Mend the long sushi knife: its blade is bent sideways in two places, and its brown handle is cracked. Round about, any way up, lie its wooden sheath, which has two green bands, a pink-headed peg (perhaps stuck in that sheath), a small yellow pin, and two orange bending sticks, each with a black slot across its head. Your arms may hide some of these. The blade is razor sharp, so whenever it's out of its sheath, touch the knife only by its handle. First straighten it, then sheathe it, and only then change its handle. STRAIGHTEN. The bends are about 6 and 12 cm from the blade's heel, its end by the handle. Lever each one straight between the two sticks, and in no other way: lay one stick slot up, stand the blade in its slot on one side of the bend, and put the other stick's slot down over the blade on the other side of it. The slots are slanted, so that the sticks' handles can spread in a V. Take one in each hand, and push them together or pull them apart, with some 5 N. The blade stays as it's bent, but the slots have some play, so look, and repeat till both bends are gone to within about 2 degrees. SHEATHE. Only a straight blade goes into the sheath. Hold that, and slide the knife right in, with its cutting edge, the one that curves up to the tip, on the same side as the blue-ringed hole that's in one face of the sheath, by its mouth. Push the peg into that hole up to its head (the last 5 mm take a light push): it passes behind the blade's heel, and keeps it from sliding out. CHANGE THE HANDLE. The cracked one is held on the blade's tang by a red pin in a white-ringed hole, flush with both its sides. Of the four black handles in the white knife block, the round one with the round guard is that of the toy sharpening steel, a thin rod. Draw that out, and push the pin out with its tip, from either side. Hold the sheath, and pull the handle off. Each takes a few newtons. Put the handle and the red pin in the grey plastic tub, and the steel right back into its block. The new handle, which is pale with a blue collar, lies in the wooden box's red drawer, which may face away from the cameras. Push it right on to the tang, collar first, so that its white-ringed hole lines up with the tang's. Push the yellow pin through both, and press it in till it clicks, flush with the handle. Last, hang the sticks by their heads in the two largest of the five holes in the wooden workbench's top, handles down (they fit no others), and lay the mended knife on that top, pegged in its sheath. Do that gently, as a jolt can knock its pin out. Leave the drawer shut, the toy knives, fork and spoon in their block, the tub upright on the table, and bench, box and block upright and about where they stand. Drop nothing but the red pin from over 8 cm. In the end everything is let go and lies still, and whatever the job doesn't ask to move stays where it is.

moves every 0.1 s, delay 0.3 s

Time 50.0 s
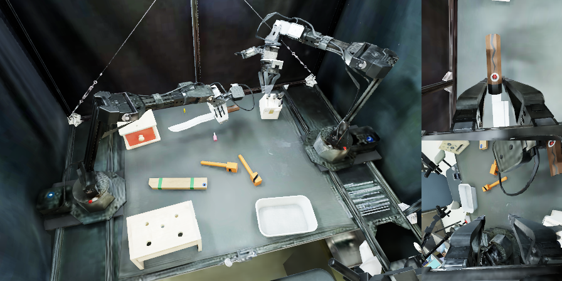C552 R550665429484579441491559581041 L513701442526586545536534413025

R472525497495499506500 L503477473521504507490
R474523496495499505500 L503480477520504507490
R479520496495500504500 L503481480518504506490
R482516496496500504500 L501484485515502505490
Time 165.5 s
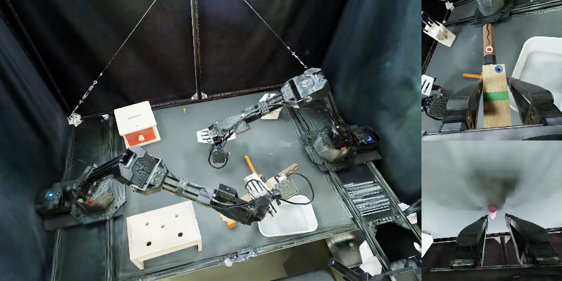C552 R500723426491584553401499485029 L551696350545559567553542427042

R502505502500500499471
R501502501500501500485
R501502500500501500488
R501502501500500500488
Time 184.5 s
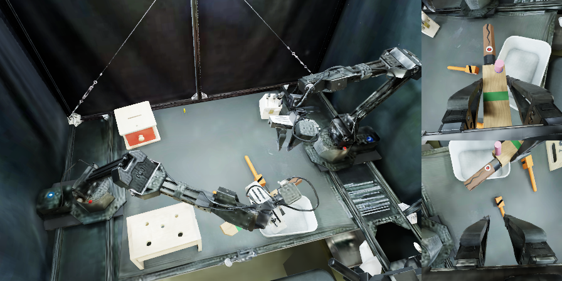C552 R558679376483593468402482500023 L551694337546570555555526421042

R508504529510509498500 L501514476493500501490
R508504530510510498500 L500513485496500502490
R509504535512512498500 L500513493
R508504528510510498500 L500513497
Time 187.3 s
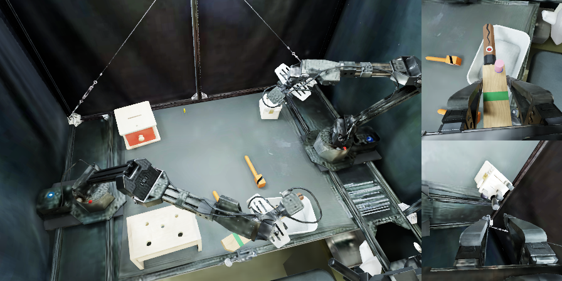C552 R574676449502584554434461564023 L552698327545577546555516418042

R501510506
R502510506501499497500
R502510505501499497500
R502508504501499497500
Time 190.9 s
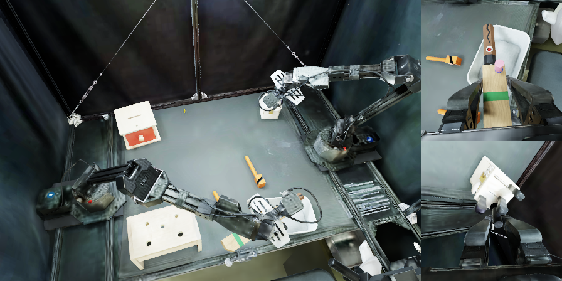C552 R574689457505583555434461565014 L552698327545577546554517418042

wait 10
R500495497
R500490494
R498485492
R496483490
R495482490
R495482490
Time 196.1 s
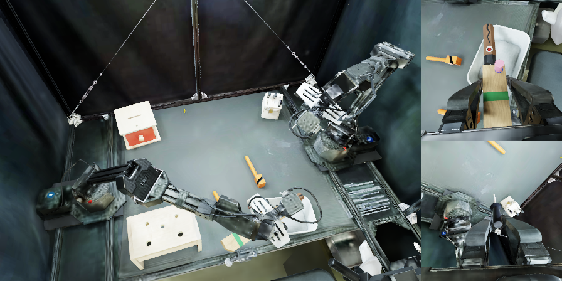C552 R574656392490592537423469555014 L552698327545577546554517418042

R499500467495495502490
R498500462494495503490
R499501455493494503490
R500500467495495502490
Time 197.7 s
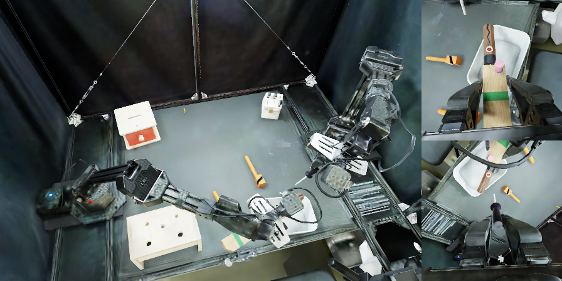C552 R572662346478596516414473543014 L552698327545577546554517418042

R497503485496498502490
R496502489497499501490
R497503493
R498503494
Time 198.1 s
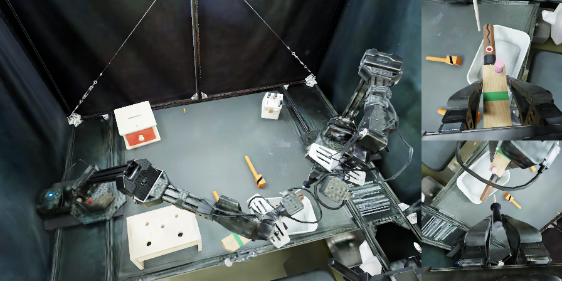C552 R570666340477596513413473542014 L552698327545577546554517418042

R497502495
R497504496
R497503497
R498502498
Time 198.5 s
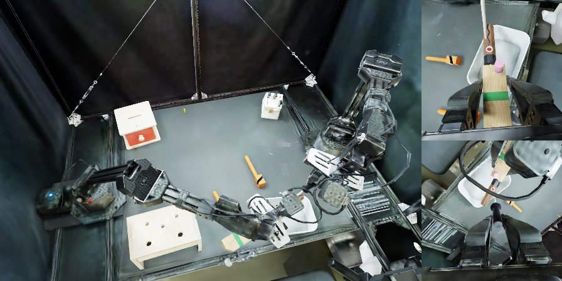C552 R569668338476596512413474541014 L552698327545577546554517418042

hold
hold
R501498499
R501498499
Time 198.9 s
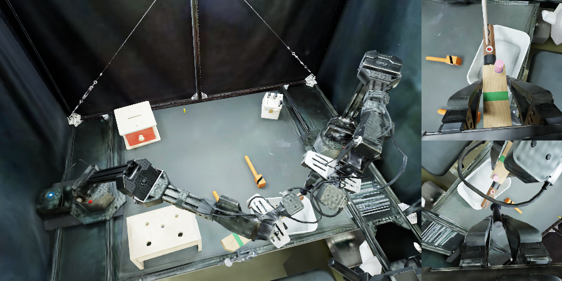C552 R568669337476596512413474541014 L552698327545577546554517418042

R501498500
R500497500
R500498499
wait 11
R500502500
R498505500
R499506501500500499490
R500508502
R499509503502501498490
R499509502502501498490
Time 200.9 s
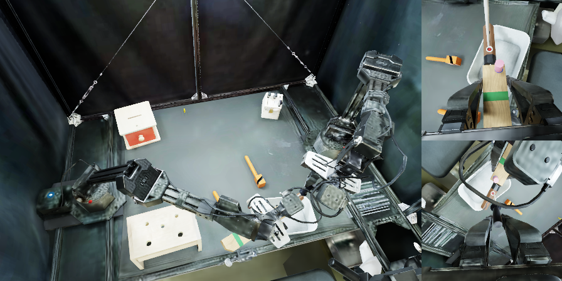C552 R567669336476597510413474541014 L552698327545577546554517418042

R499508502
R499507502
R499507503
R500507502
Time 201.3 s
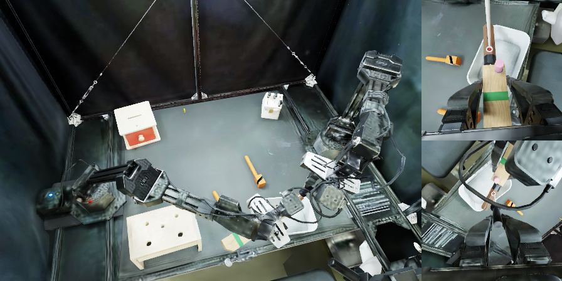C552 R567670336476597510413475542014 L552698327545577546554517418042

R499506502
R500505501
R500503501
R500503501
hold
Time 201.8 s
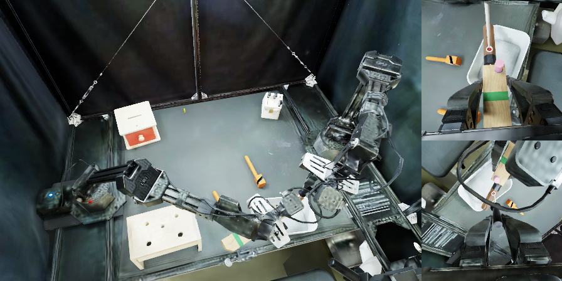C552 R567671336477597511413475542014 L552698327545577546554517418042

hold
hold
hold
hold
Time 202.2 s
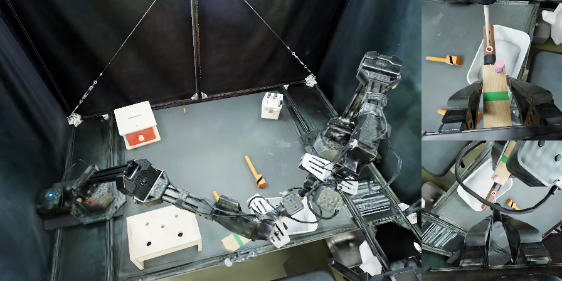C552 R567672337478597512413475542014 L552698327545577546554517418042

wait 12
R501500499
R500501498
R500503498
R499505499
R499507499
R498508500
R498505500
R498506500
R498507501
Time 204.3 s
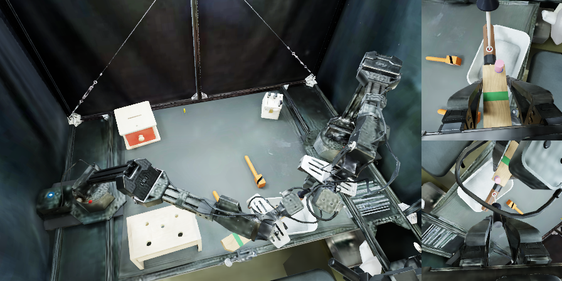C552 R567674336478597511412475541014 L552698327545577545554517418042

R497507501
R497507501
R498508500
R498507500
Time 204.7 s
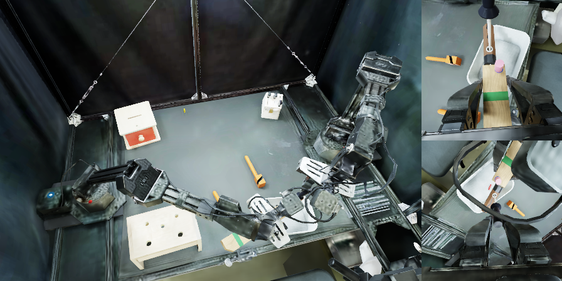C552 R566676336478597511412475541014 L552698327545577545554517418042

R498507501
R498508501
R497506501
R498505500
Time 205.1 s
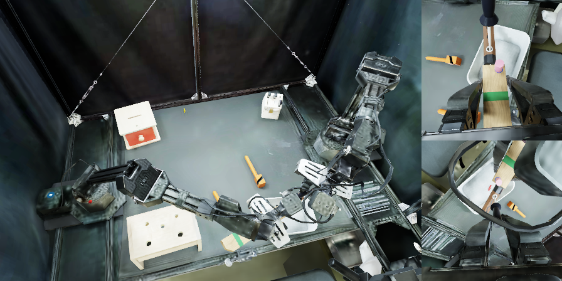C552 R566678337478597511412475541014 L552698327545577545554517418042

R499502500
hold
hold
hold
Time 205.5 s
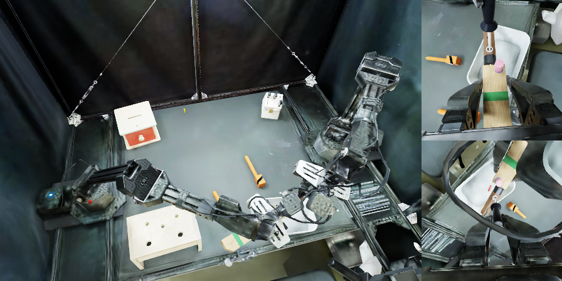C552 R565680337478597511412475541014 L552698327545577545554517418042

R501496500
R502491500
R503487499
R503483497
R503481496
R504480496
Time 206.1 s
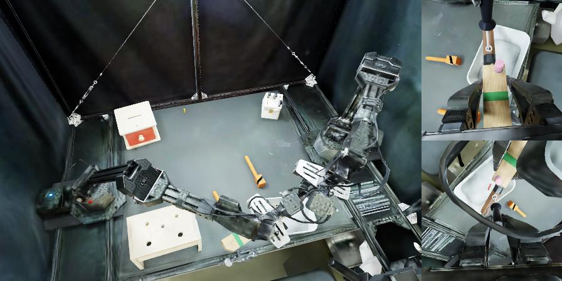C552 R566679338478597513413475542014 L552698327545577546554517418042

R506474495
R508468495
R509464506499501500490
R509464518500503500490
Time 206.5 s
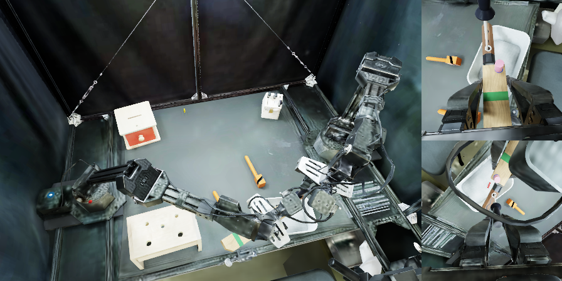C552 R566675337479597514413475542014 L552698327546576546554517418042

R506473517
R503481523500504500490
R500486532502506500490
R500489541503507499490
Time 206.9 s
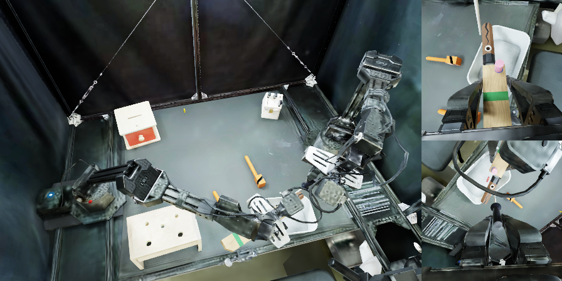C552 R569666341480597516414475544014 L552698327545576546554517418042

R501494530502505499490
R501494531503504499490 L499498505503501501490
R502494535504505499490 L497499511505503503490
R501493542504507498490 L497498516506503504490
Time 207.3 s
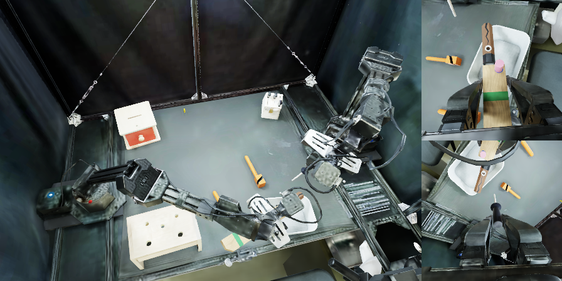C552 R570662351482596519417474549014 L552698327545577546554517418042

R501495530503505499490 L497495513505502502490
R501496530503505499490 L498491516505502501490
R502496534504505498490 L498489519505502502490
R501495541505506498490 L498487521506503502490
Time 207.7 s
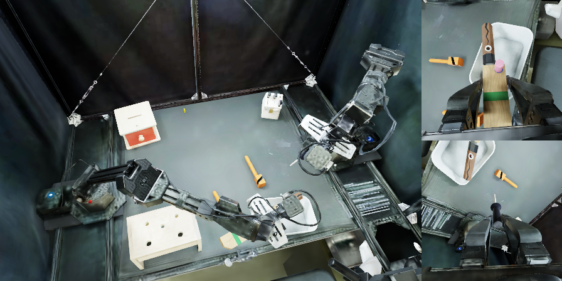C552 R570660363485596524420474554014 L551700328544576548551523417042

R501496531504505499490 L499488517505501501490
R501496530503505499490 L499487518505501501490
R502496534504505498490 L498488518505502502490
R501495542505507498490 L497488521506502503490
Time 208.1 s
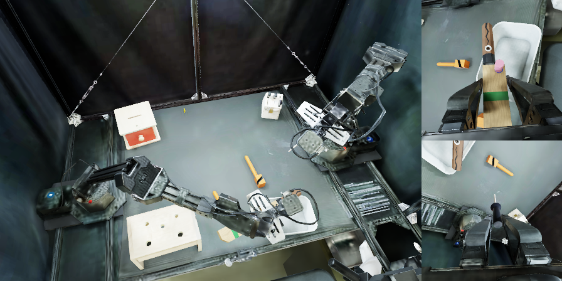C552 R570658375488595529424472559014 L550700332543575551547529417042

R501496530503505499490 L498488517504501501490
R501496529503505499490 L497488518505501501490
R502496533504505498490 L497488518506503502490
R501495541505507497490 L497487519506503502490
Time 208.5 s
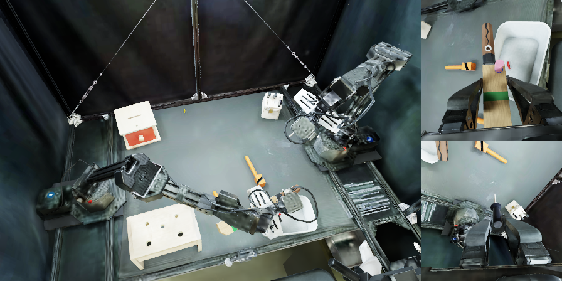C552 R571657387491594534428471563014 L550699336542573554543536417042

R501497529504505498490 L498488516504502501490
R501498529504506498490 L498488518505501501490
R502497532504505498490 L498488519506502502490
R501496541505507498490 L497488521507503502490
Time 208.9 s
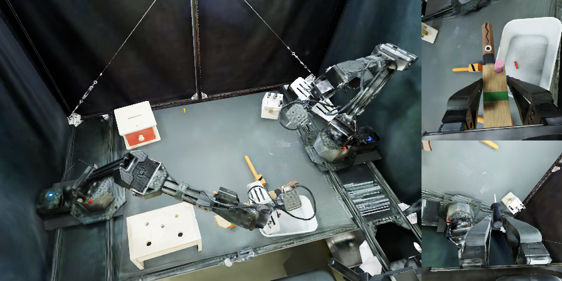C552 R571655398495592538432469566014 L549698340541572556538543418042

R501497529503505498490 L497489517504501501490
R501497529503505498490 L497489517504501501490
R501496533504506498490 L497489519505502502490
R501496541505508498490 L497488520507503502490
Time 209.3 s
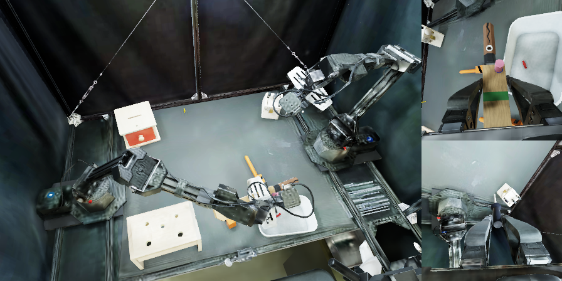C552 R571653410499591542437467570014 L548697344540569559534549420042

R500497529504505498490 L498488516505502501490
R500498529503505498490 L499490511
R500497532504505498490 L499491507
R500496541505507498490 L499491505
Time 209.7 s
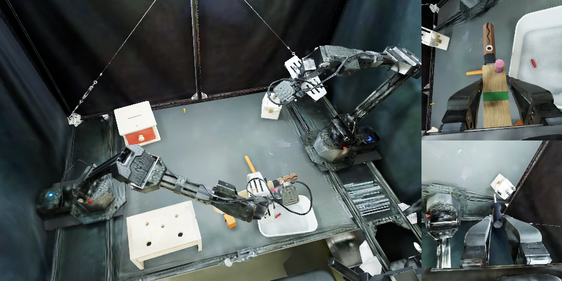C552 R572652421504589546442465573014 L548697349540567562530555422042

R499497529503505498490 L499491505
R498505527503505498490 L499491505
R497512530503505499490 L499493504
R499511524502503499490 L499496503
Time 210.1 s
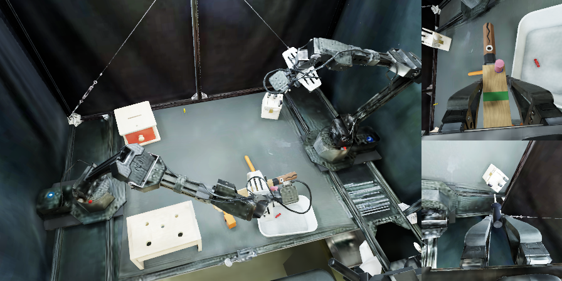C552 R573651433509587549446462575014 L547696350540567563529556422042

R500519514 L500499501
R499526506
R499530504
R500527504
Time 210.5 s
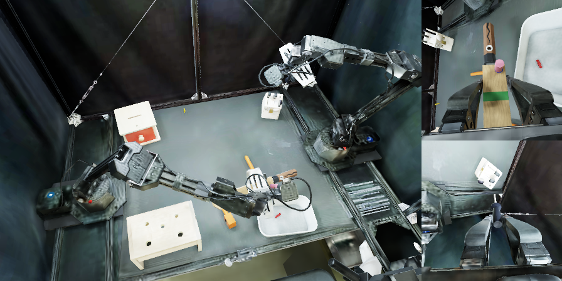C552 R573654442512585551451460577014 L547694351540566563530556422042

R500519504
R501515505
R501513505
R501512505
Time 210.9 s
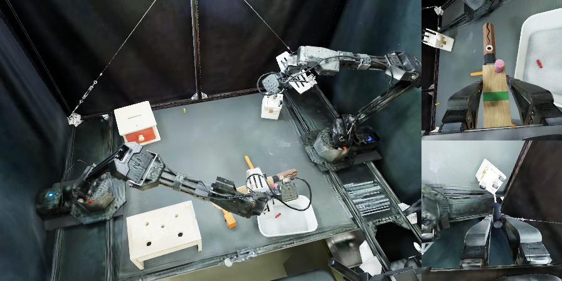C552 R573662443512585552449460576014 L547694351540566563530556422042

R500508503
R500506503
R501507503
R501508504
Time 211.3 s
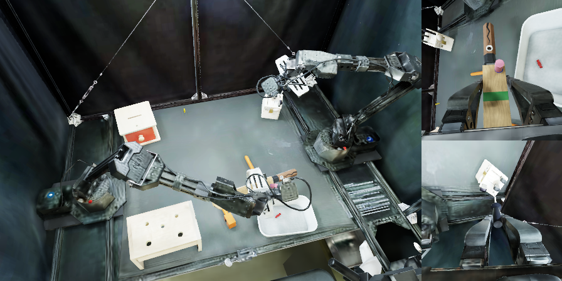C552 R573666445511585552449460576014 L547694351540566563530556422042

R500508504
R500508504
R500506502
R500503501
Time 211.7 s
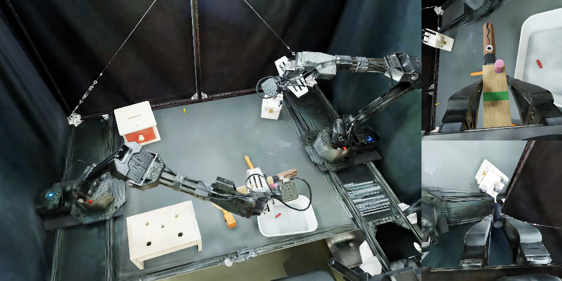C552 R573669446511585552450460577014 L547694351540566563530556422042

hold
hold
hold
hold
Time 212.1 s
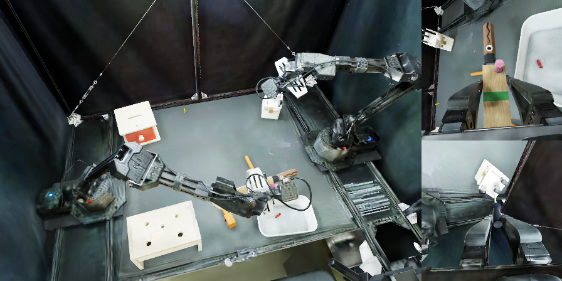C552 R573670447511585552450460577014 L547694351540566563530556422042

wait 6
R500503501500501498490
R500505502501502498490
R501505502501502498490
R501502501
hold
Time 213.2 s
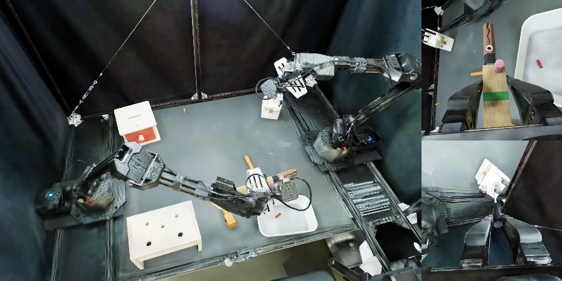C552 R573670447512585551449461577014 L547694351540566563530556422042

hold
hold
hold
hold
hold
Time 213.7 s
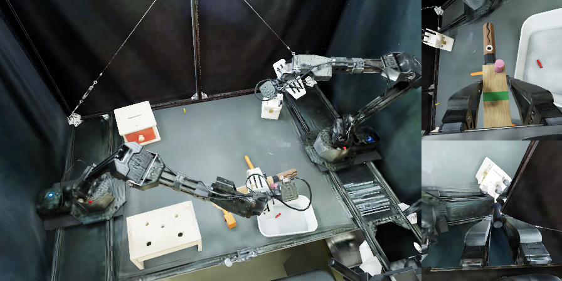C552 R574672447515584551449462577014 L547694351540566563530556422042

hold
R500503501
R500504503
R499506503
R500506504
